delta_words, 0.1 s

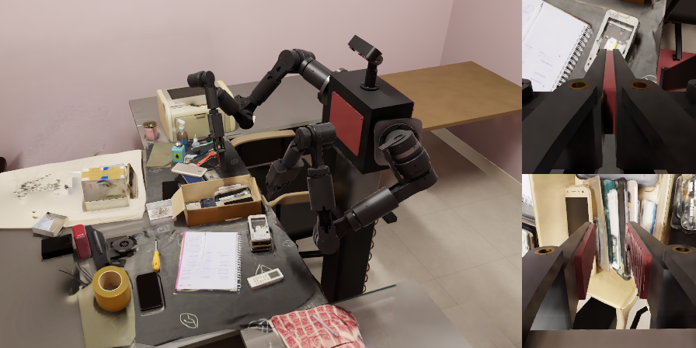R -160 1115 1691, 14 91 -40, -29 42 86, 24. L 33 1010 1345, -24 88 41, 88 1 48, 0. Camera 1282, 0 56 83, 100 0 0

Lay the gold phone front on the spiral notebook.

R right 30 down 32 near 43 ccw 1 open 2 L near 3 tipaway 0
